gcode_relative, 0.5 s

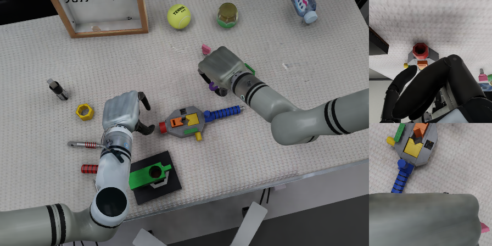R 481 -93 35, -12 23 -96, 90 45 0, 22, tips -16 97 108, -32 118 133, -29 87 77, -41 86 60, -60 81 54. L 423 85 59, -1 -71 -71, 100 -1 0, 40, tips 18 91 117, 42 123 140, 36 84 80, 49 85 63, 64 81 53. Camera 154 62 770, 31 -8 -95, -22 -98 0

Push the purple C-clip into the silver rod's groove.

T1 G91 G1 X-37.0 Y-10.0 Z20.4 A-0.3 B-0.5 C10.4 S0.0
T2 G91 G1 X0.0 Y0.0 Z0.0 A0.0 B0.0 C0.0 S47.7
